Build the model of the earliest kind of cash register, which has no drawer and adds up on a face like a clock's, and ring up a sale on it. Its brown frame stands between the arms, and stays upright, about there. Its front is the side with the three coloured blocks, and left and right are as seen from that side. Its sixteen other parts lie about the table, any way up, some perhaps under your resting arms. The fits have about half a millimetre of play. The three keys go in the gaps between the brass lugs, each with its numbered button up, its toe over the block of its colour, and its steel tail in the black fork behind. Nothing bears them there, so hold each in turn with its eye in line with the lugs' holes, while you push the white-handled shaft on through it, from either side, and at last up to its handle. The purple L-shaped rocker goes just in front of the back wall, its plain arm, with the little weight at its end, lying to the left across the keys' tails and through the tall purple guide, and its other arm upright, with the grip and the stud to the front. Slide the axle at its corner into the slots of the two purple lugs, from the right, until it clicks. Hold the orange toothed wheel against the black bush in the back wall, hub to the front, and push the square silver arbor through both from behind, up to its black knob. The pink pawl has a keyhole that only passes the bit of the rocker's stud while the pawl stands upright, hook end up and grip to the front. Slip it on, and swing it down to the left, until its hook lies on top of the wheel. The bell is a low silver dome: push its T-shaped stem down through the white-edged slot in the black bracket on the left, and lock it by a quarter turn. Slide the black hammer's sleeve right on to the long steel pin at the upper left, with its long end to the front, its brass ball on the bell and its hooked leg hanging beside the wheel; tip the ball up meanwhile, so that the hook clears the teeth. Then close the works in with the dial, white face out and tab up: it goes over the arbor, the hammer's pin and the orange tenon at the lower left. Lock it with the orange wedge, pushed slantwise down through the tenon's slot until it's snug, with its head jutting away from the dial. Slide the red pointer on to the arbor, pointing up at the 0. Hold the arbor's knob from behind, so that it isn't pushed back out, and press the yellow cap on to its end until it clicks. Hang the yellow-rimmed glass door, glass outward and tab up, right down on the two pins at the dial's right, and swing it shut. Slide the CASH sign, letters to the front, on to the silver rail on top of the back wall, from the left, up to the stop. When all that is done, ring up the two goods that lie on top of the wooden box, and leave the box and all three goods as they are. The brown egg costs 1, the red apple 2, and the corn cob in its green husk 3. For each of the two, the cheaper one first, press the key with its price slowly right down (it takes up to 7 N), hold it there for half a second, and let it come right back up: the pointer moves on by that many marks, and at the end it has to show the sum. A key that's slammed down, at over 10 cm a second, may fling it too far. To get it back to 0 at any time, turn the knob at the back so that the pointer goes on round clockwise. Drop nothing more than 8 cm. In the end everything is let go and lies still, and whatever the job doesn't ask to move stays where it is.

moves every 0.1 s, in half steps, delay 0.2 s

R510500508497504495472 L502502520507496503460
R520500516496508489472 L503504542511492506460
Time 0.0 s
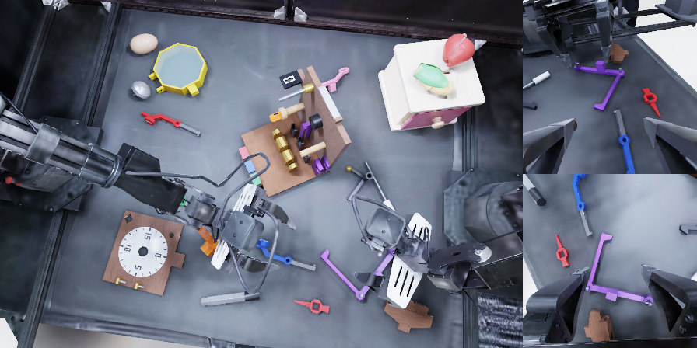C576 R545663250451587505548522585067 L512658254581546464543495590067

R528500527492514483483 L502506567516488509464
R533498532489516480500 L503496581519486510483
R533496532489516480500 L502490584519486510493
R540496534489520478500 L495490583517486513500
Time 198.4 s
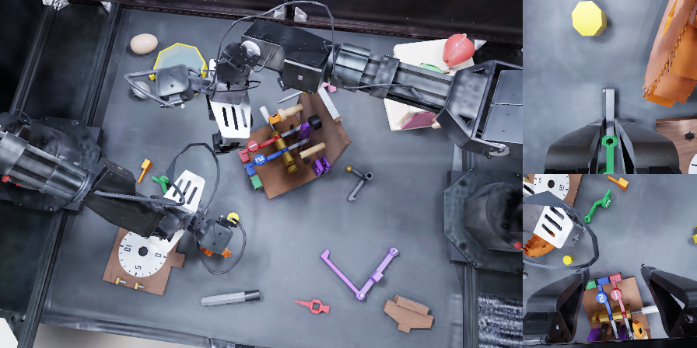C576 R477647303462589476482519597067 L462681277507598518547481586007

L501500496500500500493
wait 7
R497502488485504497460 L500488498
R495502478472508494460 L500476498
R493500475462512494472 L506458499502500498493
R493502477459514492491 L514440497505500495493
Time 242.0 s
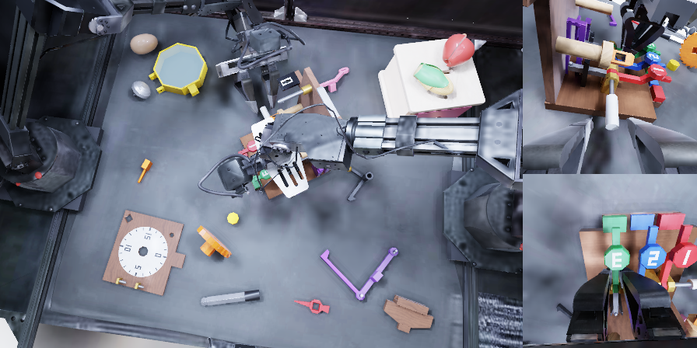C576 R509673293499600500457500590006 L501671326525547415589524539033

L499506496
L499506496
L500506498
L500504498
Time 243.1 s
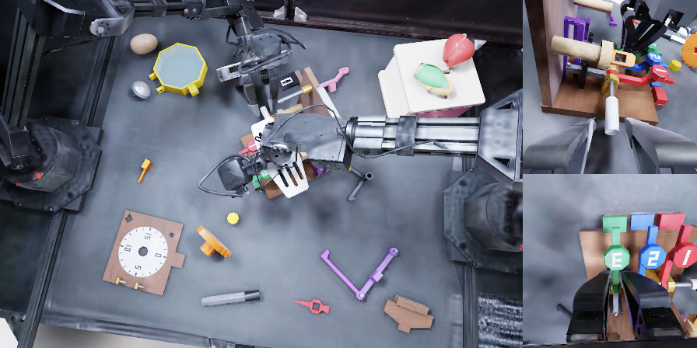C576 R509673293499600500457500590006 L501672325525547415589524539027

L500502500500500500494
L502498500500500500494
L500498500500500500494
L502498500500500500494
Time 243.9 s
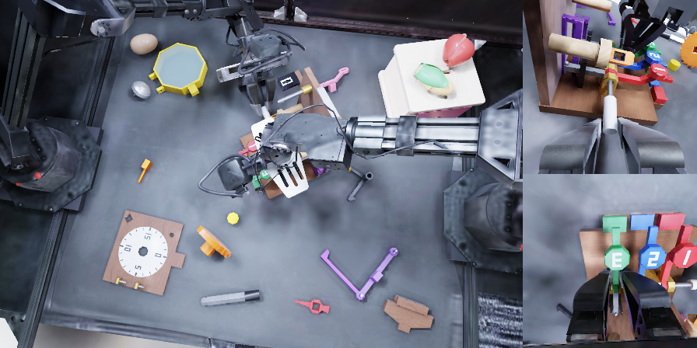C576 R509673293499600500457500590006 L501672325524547415589524539012

L503498503502500500495
L500500502500500500507
hold
hold
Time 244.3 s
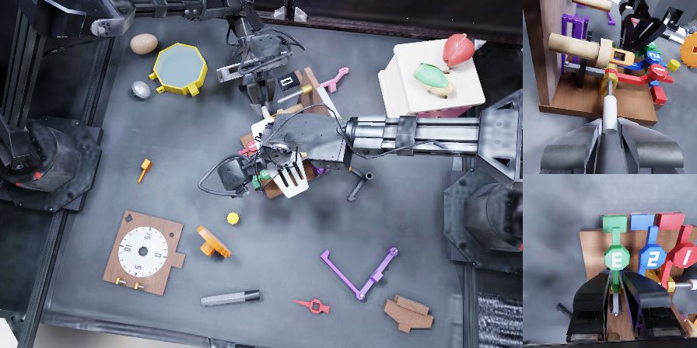C576 R509673293499600500457500590006 L501672325524547415589525539011

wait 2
L501498496
L500498490
L501500484
L502498479
L503498475
L504496472
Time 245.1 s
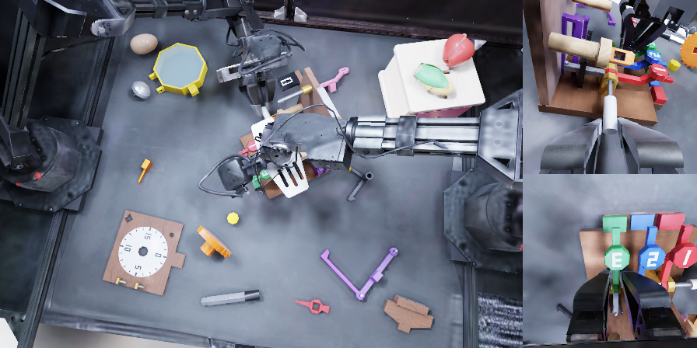C576 R509673293499600500457500590006 L501673324524547415589525539011

R500502500503500493494 L506492478
R500504502505500487494 L504492481
R500502500509500484494 L502490481
R498500500511500483494 L502490481
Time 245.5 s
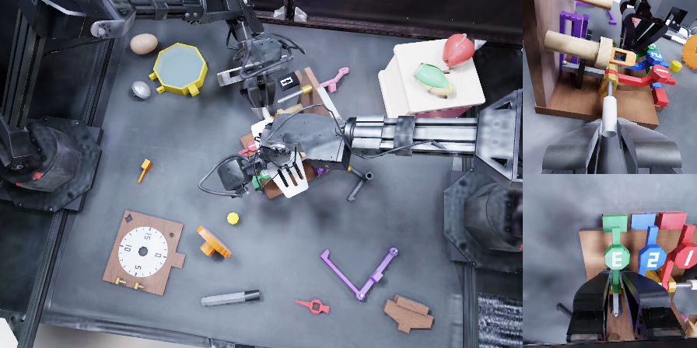C576 R509673294502600500458501591006 L501673323525547415588525540009

R494492499505498497494 L504490481
R492488500500498508494 L503492485
R491484496496500517494 L503490485
R491480498493500522494 L502492483
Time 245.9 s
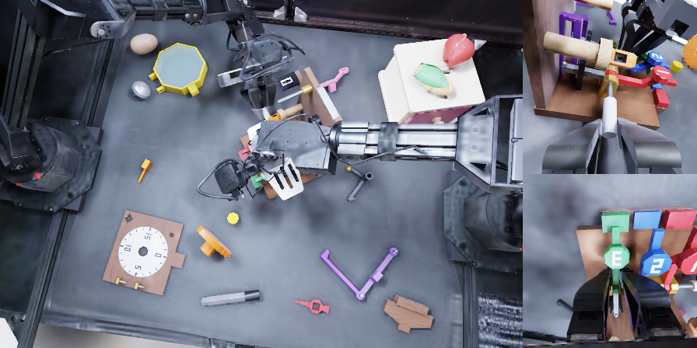C576 R510675294510599503458501591006 L501673323525547415588525540009

R493484497496500511494 L503494485
R496488499503500497494 L501496487498502500507
R496490499508500490494 L503494485
R494494499509500486494 L504494489
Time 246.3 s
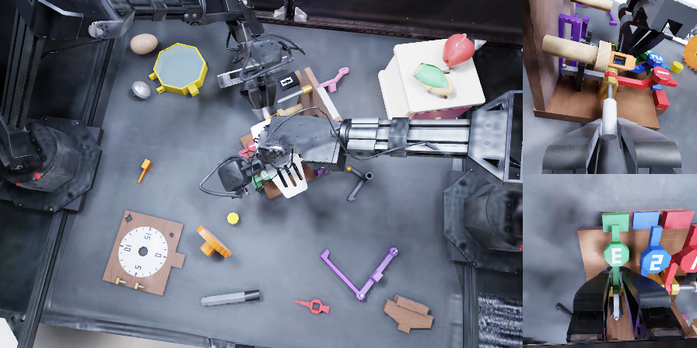C576 R510674294504600501458501591006 L501673322525547416588525540009

R492488500503498497494 L502494489
R491486498500498508494 L504496489
R489480498496500517494 L503496487
R491478496493500522494 L502496489
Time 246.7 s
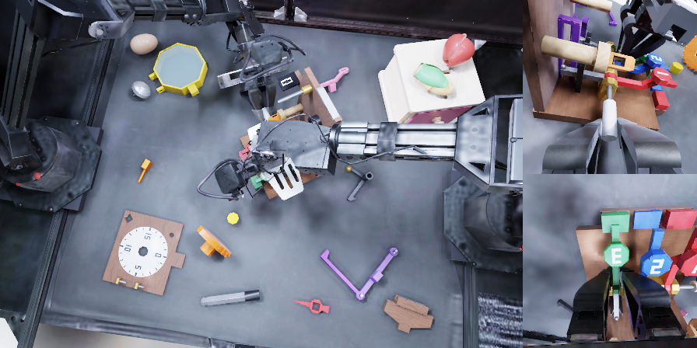C576 R510675294510599503458501591006 L501673322525547415588525540009

R491482498494500518494 L502498489
R492486500498500511494 L502496491
R493486497499500506494 L504496489
R491484498501500506494 L502496491
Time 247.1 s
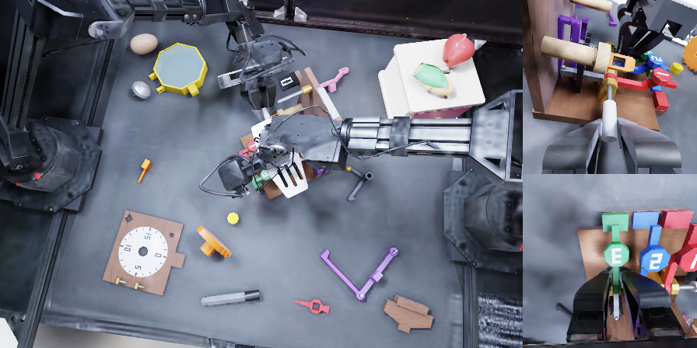C576 R510674294503600500458501591006 L501673322525547415588525540009

R492484500501500506494 L502496489
R492484500501500506494 L502496491
R491484498501500506494 L502496491
R494486499 L502496491
R494486499 L502496489
R496488499 L502496491
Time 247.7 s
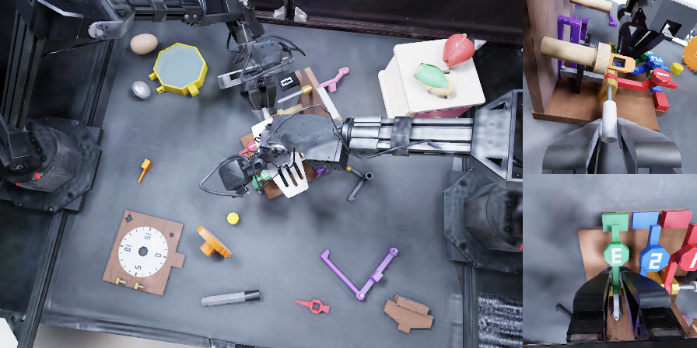C576 R510674294502600500458501591006 L501673322525547415588525540009

R498494500 L501496496
L498496502
hold
L498494502
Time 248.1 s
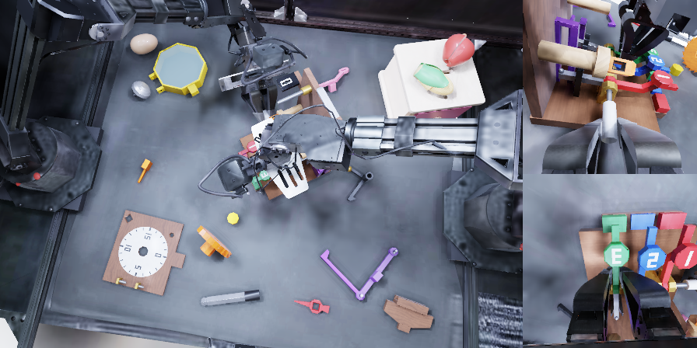C576 R509673293500600500457500590006 L502673320524547415588525539009

L498496500
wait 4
L498496502
L501496504
R498498502500500500514 L501498504502498500504
R500498502500500500510
R500502502500500500507
R500506500 L501498504
R502506502 L501498504
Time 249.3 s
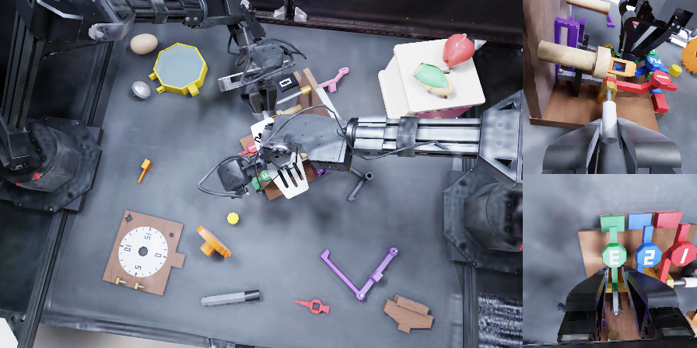C576 R509672293499600500457500590016 L501673320524547415588526539009

R502506500 L501498504
R502506502 L501498504
R502506502 L501498504
R500498502 L502498498500500498500
R502490502 L502500491498502498500
R502480502 L505500487
R498472502 L505500485
R495466503 L505500485
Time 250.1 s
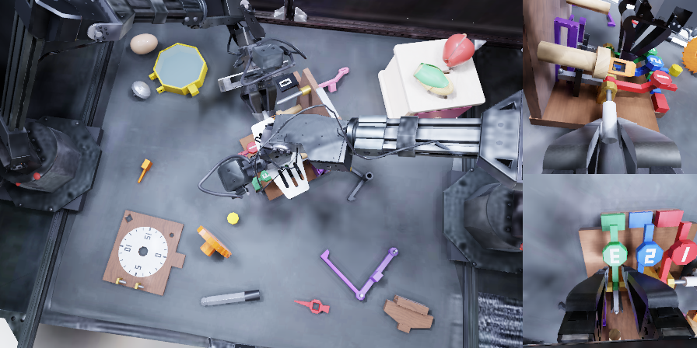C576 R510672293501600500457500591016 L501673320525547415588525540009

R495468503 L506500482
R495472503 L507500478
R495474503 L509500476
R495474503 L513498475
